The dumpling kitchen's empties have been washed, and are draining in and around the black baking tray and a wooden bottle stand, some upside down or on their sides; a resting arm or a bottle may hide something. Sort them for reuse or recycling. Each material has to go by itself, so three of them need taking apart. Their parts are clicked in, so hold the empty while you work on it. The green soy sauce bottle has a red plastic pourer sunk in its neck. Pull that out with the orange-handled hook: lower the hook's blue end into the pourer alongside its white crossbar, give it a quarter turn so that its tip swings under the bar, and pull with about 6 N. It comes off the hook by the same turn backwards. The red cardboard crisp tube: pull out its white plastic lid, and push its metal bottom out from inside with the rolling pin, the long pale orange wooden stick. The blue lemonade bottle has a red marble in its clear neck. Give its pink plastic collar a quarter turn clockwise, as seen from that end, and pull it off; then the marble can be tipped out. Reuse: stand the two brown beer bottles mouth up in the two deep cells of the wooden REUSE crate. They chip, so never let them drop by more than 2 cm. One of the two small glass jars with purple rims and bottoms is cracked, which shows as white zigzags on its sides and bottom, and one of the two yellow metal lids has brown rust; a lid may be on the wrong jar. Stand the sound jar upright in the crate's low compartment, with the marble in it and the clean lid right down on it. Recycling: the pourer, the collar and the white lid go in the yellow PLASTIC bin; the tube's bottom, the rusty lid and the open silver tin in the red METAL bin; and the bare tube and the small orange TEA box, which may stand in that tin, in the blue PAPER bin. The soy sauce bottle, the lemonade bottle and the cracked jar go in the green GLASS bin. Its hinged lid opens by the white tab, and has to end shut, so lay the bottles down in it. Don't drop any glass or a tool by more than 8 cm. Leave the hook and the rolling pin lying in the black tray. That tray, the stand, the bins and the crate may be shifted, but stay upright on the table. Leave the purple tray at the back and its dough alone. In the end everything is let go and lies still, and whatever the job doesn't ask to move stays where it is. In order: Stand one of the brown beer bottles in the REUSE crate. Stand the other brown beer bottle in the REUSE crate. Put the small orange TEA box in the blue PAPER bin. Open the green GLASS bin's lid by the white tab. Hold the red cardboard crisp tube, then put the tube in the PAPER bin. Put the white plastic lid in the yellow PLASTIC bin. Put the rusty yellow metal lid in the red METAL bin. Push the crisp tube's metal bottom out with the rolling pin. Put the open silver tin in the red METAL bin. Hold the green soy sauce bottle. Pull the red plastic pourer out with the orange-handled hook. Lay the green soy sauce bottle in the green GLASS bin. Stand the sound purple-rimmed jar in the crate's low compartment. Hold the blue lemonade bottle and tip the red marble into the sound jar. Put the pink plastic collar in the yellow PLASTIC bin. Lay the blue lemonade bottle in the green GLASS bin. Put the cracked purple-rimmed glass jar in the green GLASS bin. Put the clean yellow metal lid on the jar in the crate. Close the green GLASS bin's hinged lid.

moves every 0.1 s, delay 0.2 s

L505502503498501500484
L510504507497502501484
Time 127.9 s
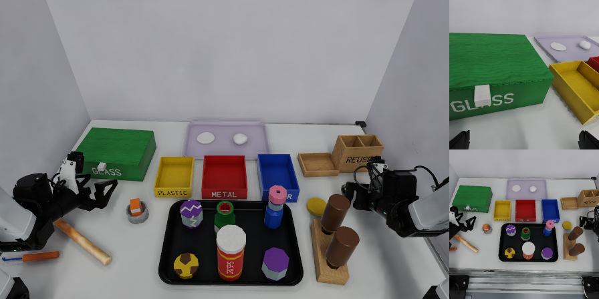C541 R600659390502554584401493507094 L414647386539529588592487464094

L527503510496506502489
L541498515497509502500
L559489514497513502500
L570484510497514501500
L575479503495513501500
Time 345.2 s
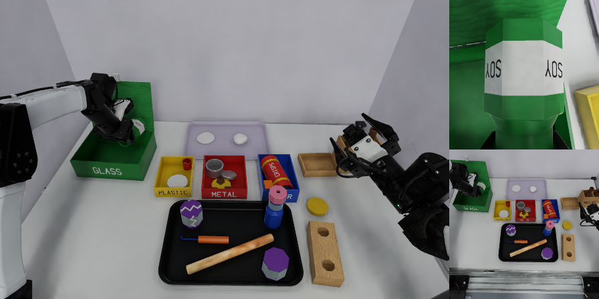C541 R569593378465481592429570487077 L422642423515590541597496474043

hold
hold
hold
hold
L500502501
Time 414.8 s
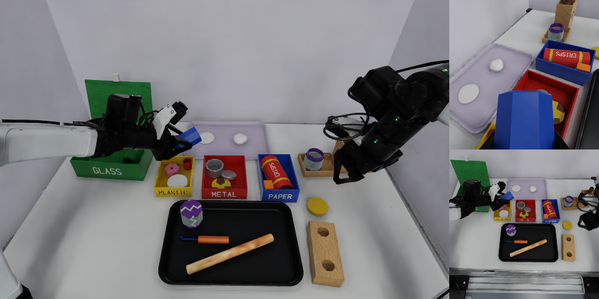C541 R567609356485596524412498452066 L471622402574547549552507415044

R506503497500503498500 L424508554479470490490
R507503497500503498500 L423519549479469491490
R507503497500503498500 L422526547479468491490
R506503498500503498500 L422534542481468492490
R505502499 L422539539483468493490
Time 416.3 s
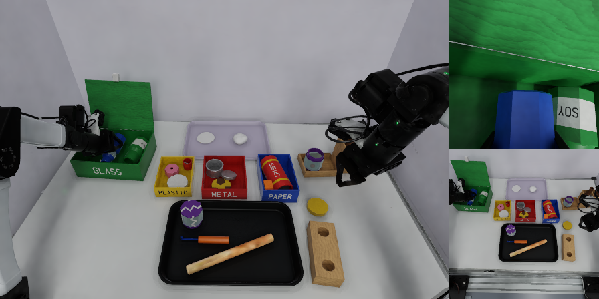C541 R569610356488596524411500455066 L408657432532567567593464493044

L495506510503499502490
L495504509503499502490
L495503508503499502490
L495503508503499502490
L495503508502499502490
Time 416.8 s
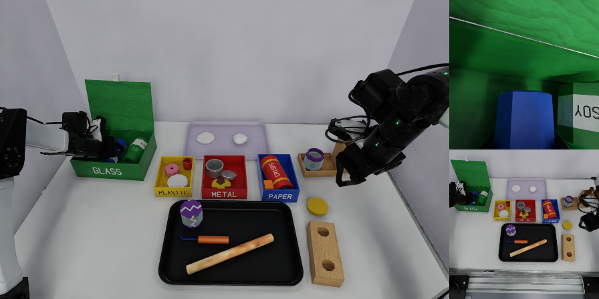C541 R569610356488596524411500455066 L408661433532568567593464493044

L495504507
L495503506
L495500506
L496498505
L496498504
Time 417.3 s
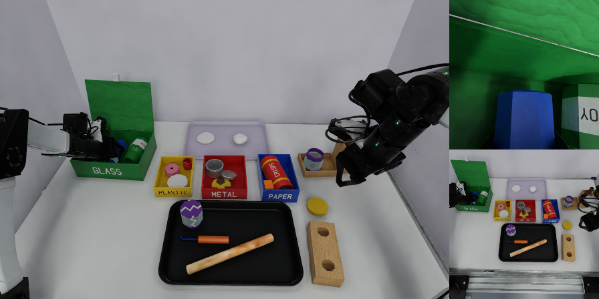C541 R569610356488596524411500455066 L408662433531567567593464493044

L497498503
L498498501
L498499500
L499499500
hold
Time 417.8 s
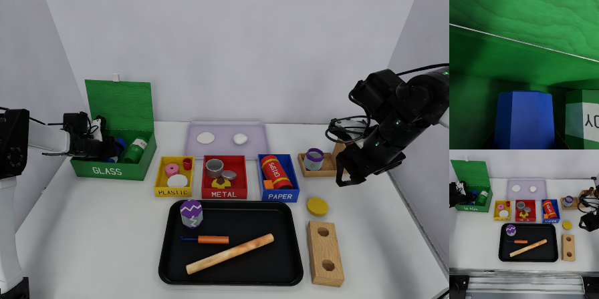C541 R569610356488596524411500455066 L407662434530567568593465493044

L501498500
L502499500
L502499499
hold
L501500499
hold
L501500499
L502500499500500499520
L501499499500500499520
L501499499500500499519
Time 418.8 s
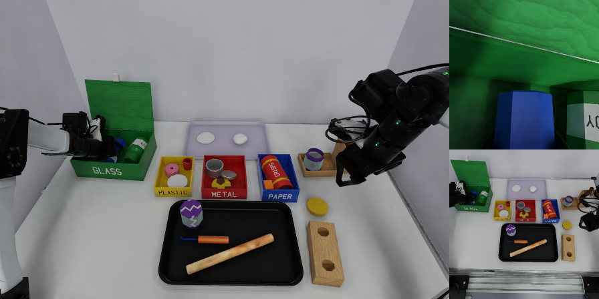C541 R569610356488596524411500455066 L407662435529567568594466493044

hold
hold
hold
hold
L501501498
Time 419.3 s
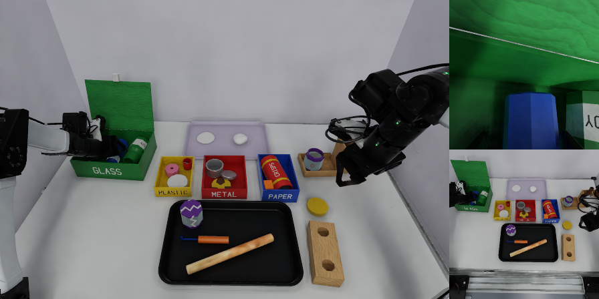C541 R569610356488596524411500455066 L407662435530567568594465493062

L501502498
L500496494498500500500
L500490490496500500500
L499478488496500501500
L498466486497501501500
L503461487499502503500
L508463487500504505500
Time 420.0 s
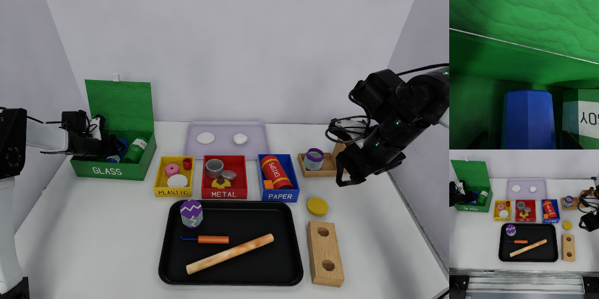C541 R569610356488596524411500455066 L407660434530567568593465493062

L520472482500508509524
L532481475500512513524
L549487462499519516516
L560493450498524518500
L565503435496530519500
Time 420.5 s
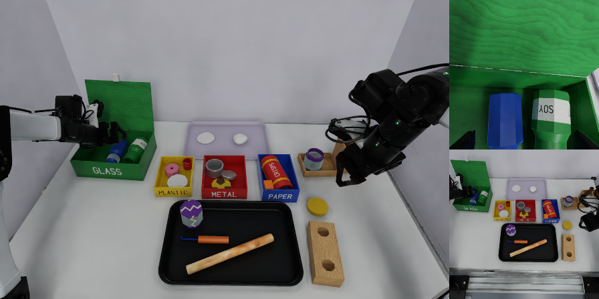C541 R569610356488596524411500455066 L412645431531565569595471485085

L566510427495534519500
L562515422494535518500
L558517421493536517500
L554519418492537516500
L551519414492538516500
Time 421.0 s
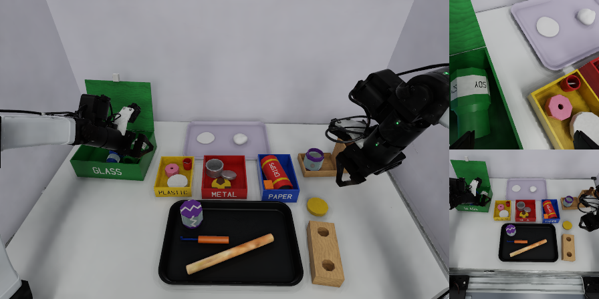C541 R569610356488596524411500455066 L439639412543570557585489449086

L548520409491539516500
L545520406491539517500
L541520413493536517500
L536521420494533517500
L530528438496525515500
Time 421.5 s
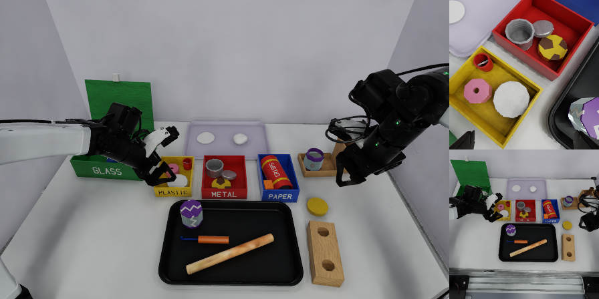C541 R569610356488596524411500455066 L462638386553578533554499416086

L525534456497518513500
L511535475497508510500
L500539486494502509500
L493534493495499508500
L491528493495499507500
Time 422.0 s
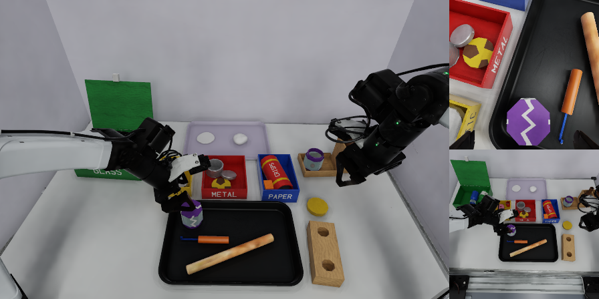C541 R569610356488596524411500455066 L477642369553583518528502404086

L491524492496499506500
L491522492496499506500
L491522491496499506500
L491522491496499506500
L492520492496499506500
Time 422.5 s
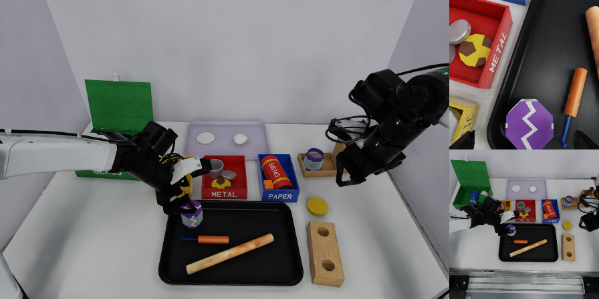C541 R569610356488596524411500455066 L477644369552584517528502404086

L495514495497500504500
L497506497
L498501498
L499500497
L499499498
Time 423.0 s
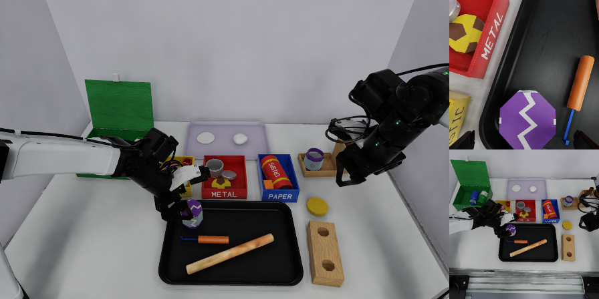C541 R569610356488596524411500455066 L475649368548586515529501404086

L499499498
L499499498
L499499498
hold
hold
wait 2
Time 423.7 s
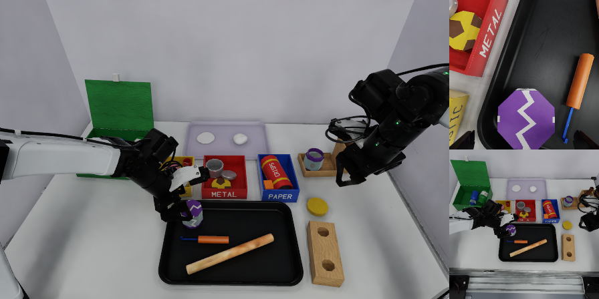C541 R569610356488596524411500455066 L475650367547587515529500404086

hold
L506503504501500498500
L510508507502499497500
L513519507502500497500
L516529507
L514531504499500499500
L511526503
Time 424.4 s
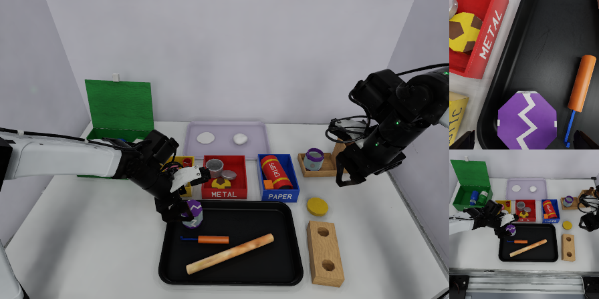C541 R569610356488596524411500455066 L475652368548586515529501404086

L508513504500500499500
L507506505
L506503504
L506503504
L506503504
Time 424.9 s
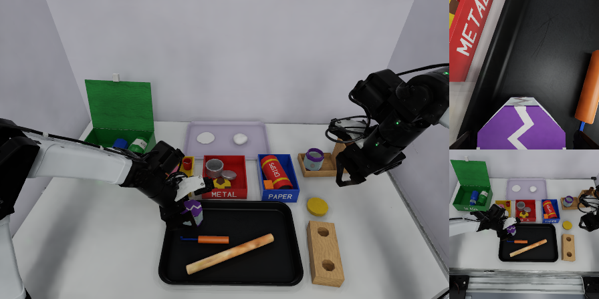C541 R569610356488596524411500455066 L477659367547587513528499404086

L506503504
L506503504501500499460
L506503504501500499460
L505501503501500499460
L503500503501500499460
L503500503501500499460
L502500502500500500460
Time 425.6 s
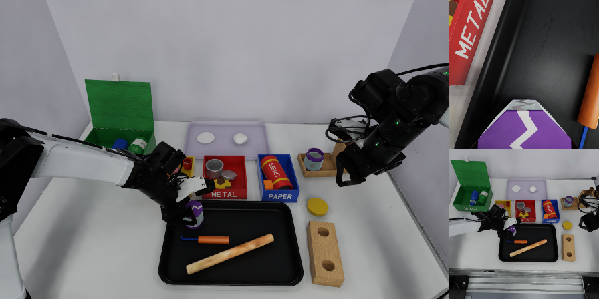C541 R569610356488596524411500455066 L478660367547587513528500404056

L500501500
L498502498499500501490
L498490498
L498479498
L499476499
L501473502501500500490
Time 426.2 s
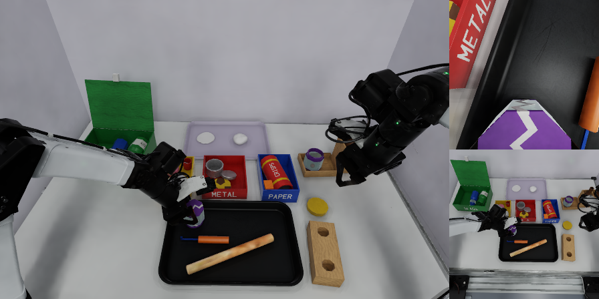C541 R569610356488596524411500455066 L478660368548587513528499404056

L501475503
L500478502
L500480501
L500479502503499498490
L501479503503499498490
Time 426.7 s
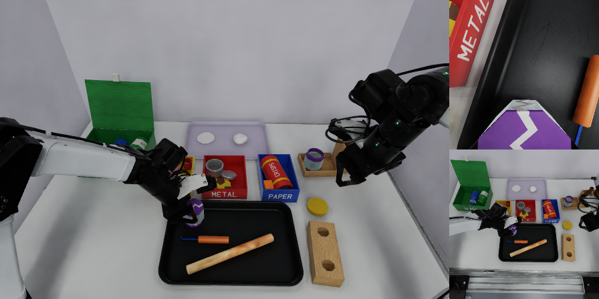C541 R569610356488596524411500455066 L478658367546588511528498404056

L501480504503499497490
L502483504503500497490
L501491502
hold
L499504499
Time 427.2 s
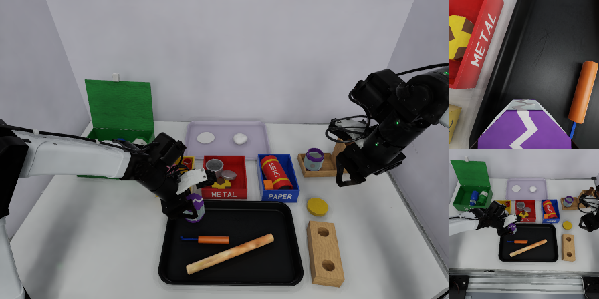C541 R569610356488596524411500455066 L479652368548587514528500404056

L499504499
L499504499
L500504499
L500504499
L500503499
L500503499
L500503499
L500503499
R489504509502492505522 L496499497497499503490
R479507517504483509522 L492495495496497504490
R474517529508472515514 L482485503496487507490
R471525537511463520500 L474474514497476509490
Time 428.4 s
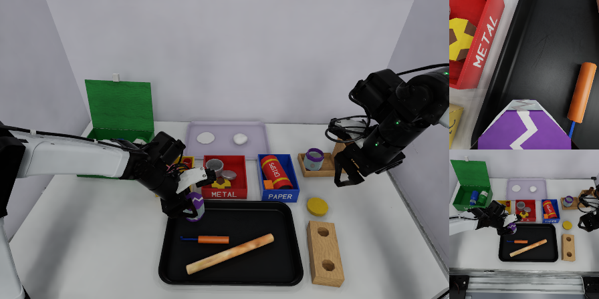C541 R568610356486596524412499453081 L478652368548587514528500404056

R477537544518455522500 L462470532500462511490
R480541549525450523500 L452469545503451512490
R487548548532449520500 L442474554504445512490
R493552547538449517500 L437478556504442511490
R499560540535456515500 L435480556504442509490
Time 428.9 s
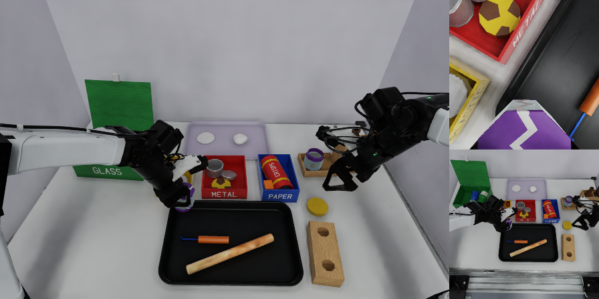C541 R566625368458588524436490424088 L470646374533591523555501417056

R505565534531462514500 L434483556504442508490
R505560525520474513500 L430489554503442507490
R504554517510484513500 L427490552504442506490
R494535508504491510500 L424490549505443504490
R488523502500495507500 L422488548506443503490
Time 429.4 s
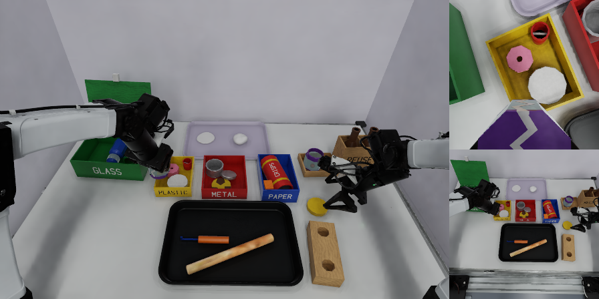C541 R572653379437574523469503405088 L451638395507591540594508468056

R488510496499497505500 L418489546507443502490
R493504495498499503500 L414490544507443501490
R493503493497498503500 L410494538507443500490
R493503492496498503500 L408497534506444499490
R493502493496498503500 L410500530507447498490
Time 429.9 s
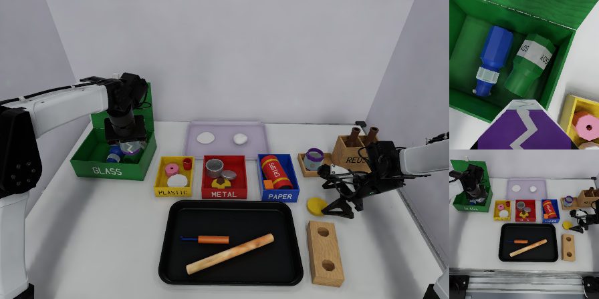C541 R573660381434572523472505404088 L427634415482589543595504532056

R493502493496498503500 L413503527508451497490
R493502493496498503500 L430513518506463498490
R493502493496498503500 L446521512504473500490
R493502493497498503500 L469518501501485503490
R494502494497498503500 L485509499501492504490
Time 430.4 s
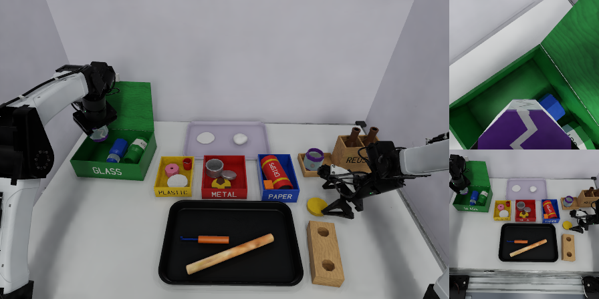C541 R573660381434572523472504404088 L398636429467588536563492578056

R495502496498499503500 L492501499502496505490
R498502497 L492499498501497505490
L491498497501497506490
L491496498501497506490
L491496498501497505490
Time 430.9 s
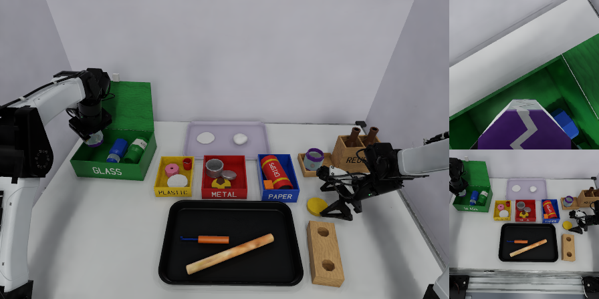C541 R571661380432570520473501404088 L395641429466588533557491582056

L491495497501497506490
L492496497501497505490
L494495498501497504490
L496493499501498502490
L498492501
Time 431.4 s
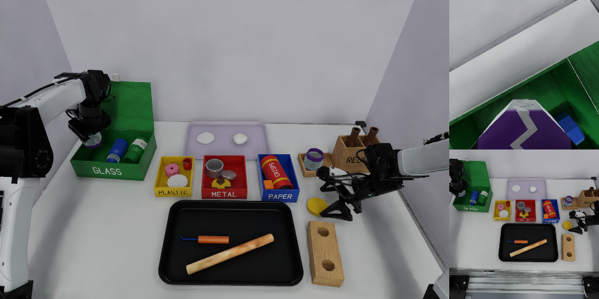C541 R571661379431570519473501404088 L393642428463587532556494583056

L500493501
L501493501
L501493501
L501494501
L501495500
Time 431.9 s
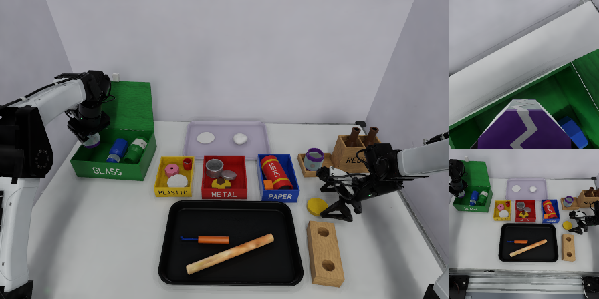C541 R571661379431570519473500404088 L392642428461586531555494584056

L501498499
L501499499
hold
hold
hold
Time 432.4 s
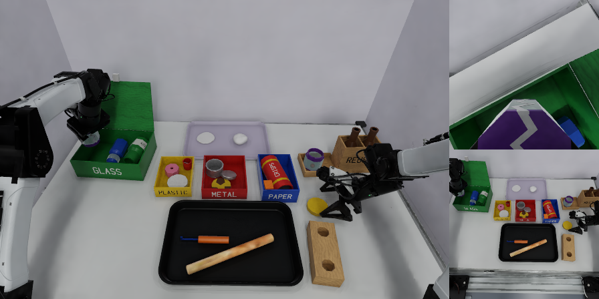C541 R571661379431570520473501404088 L392640428461586532555494584056

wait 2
R498503503 L502501502502500498490
R495506506502501500500 L504501504503500497490
R493511506 L503510506504500497490
R490516504500500500500 L503520507504500498490
R491516502 L502532506503500498490
R492514501498500499500 L502539504
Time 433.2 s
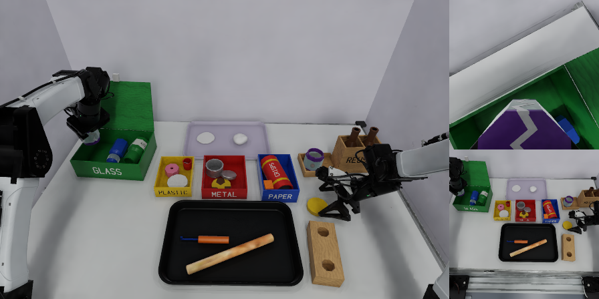C541 R570662380431569521473502404088 L393639429462586534554492583056

R496508500 L501540503500500499490
R497505500 L501537503
R499504500 L501533503
R500504500 L501534501499500499490
R500504500 L501532499
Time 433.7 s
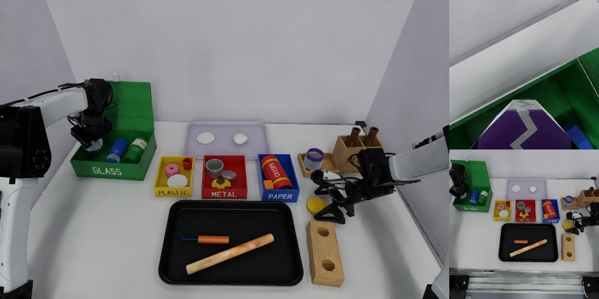C541 R568665380431569520473500404088 L393648429462586534554491583056

R499504499 L500529499
R500504499 L500529497497500499490
R500503499 L500528495496500499490
R501502500500500499460 L500524497496500499490
R501501501500500500460 L501524497496500499490
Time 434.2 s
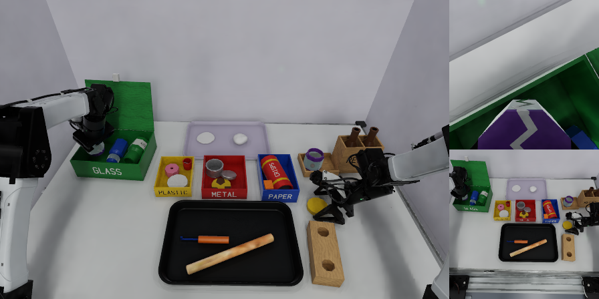C541 R567666380431570520473500404088 L393652429462586535555490583056

R500500501500500500460 L500524497496500499490
R500500500500499500460 L501524497496500499490
R500500500500499500460 L500523497496500499490
R500500500500499500460 L501522496496500500490
R500500499499500500490 L500518496497500500490
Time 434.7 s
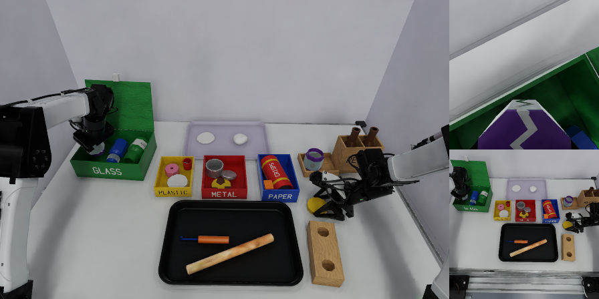C541 R568666380432570520473500404060 L393652429462586535555490583056

R500501497498500500490 L500509498
R500490498
R500479499 L500495503
R500476500 L500496502
R500473502502500500490 L500496501
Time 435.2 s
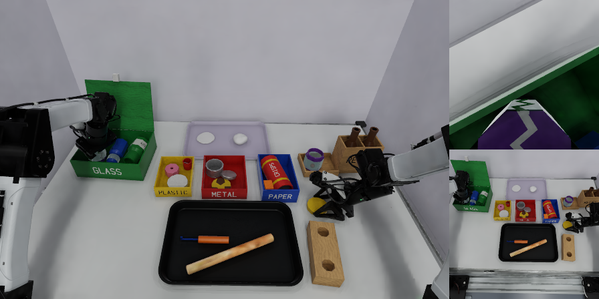C541 R568666380432570519473499404060 L393659428463587532555493583056

R500475504504500500490 L500496501
R500477506505500500490 L500496501
R500480506505500500490 L499496500
R500482506505500500490 L499496500
R500482507505500500490 L499496500
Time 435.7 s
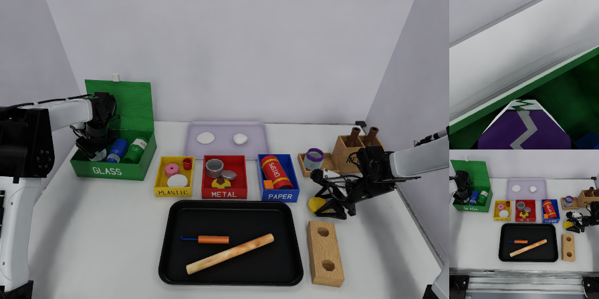C541 R568664378432571516473496404060 L393658428463587532555493583056

R500482507506500500490 L500496501
R500483507505500501490 L500496500
R499488506504500501490 L500497500
R500496503 L499497500
L499497500
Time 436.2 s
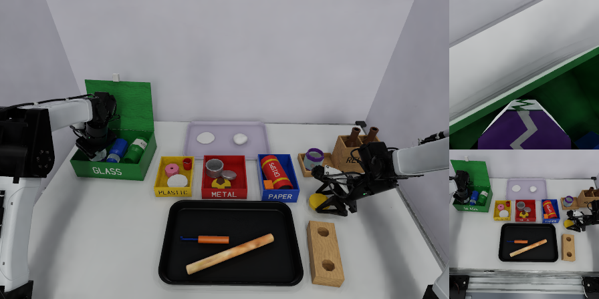C541 R568660380432571519473499404060 L393658428463587532555493583056

R500502499 L500497500
R500502499 L500497500
R500502499 L500497500
R500502499 L499497500
R499502499 L499497500
R499502499 L500497500
R499502499 L500497500
R500502499 L500497500
R499502499 L499497500
R500497497497501499490 L499497500500500500514
R502494495495502499490 L500497500500500500512
R509485504494511494490 L500498499500500500511
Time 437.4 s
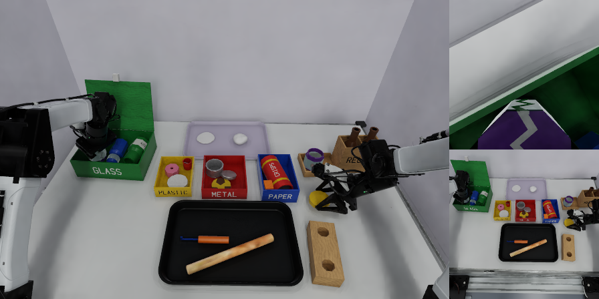C541 R568659380432570520473501404060 L393658428463587532555493583056

R515475516496520489490 L500500498
R520468545505534484490 L503492494498500501500
R523465568513544479490 L506484491497500501500
R519467583518548479490 L510469492499501502500
R517467592521549480490 L513455497502503502500
